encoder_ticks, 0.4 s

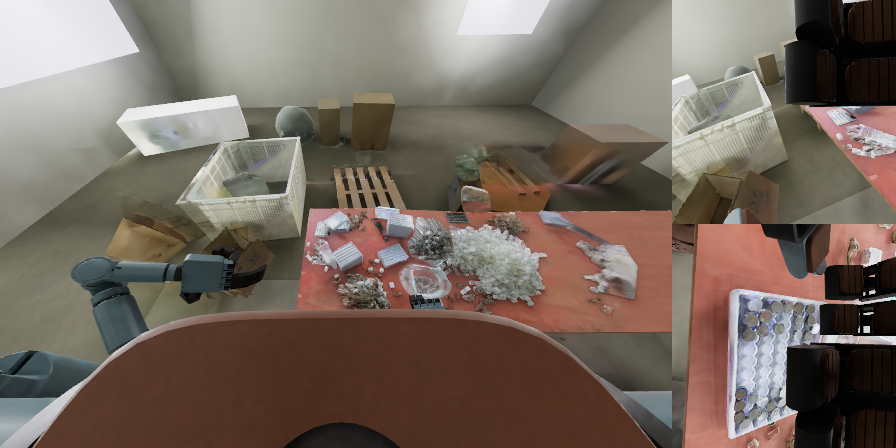R joints 108 -89 -127 14 33 -90 -6, 287 -319 52, 19 -11 -98, -91 34 -22, 10, tips -71 -81 100, -70 -102 106, -46 -108 101, -14 -82 62, 6 -92 53. L joints -87 -73 -133 102 -86 -123 -32, 360 364 318, 82 31 -48, 30 -95 -11, 147, tips -81 47 121, -118 210 87, -92 222 82, -12 82 61, 8 92 53. Torso joints 111. Base. Camera 59 1 886, 64 0 -77, -1 -100 -1
3274,1037,601,2208,2426,1027,1984,10,-71,-81,100,-70,-102,106,-46,-108,101,-14,-82,62,6,-92,53,1058,1214,536,3211,1065,648,1684,147,-81,47,121,-118,210,87,-92,222,82,-12,82,61,8,92,53,111,0,0,2048

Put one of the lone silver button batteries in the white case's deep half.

3269,991,611,2218,2460,1015,1942,10,-71,-81,100,-70,-103,106,-46,-108,101,-14,-82,62,6,-92,53,1048,1214,531,3223,1057,637,1662,147,-81,47,121,-118,210,87,-92,222,82,-12,82,61,8,92,53,102,0,0,2048
